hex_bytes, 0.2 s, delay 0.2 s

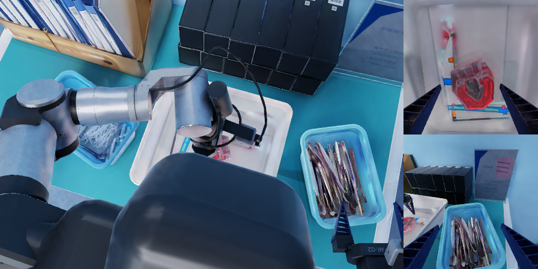R 331 807 90, 0 24 97, 100 2 0, 103. L 32 979 261, 22 97 -6, -28 0 -96, 103. Camera 1032, 0 96 28, 100 0 0

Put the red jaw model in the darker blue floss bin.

80080080080080080000080380C80E8057ED80067B
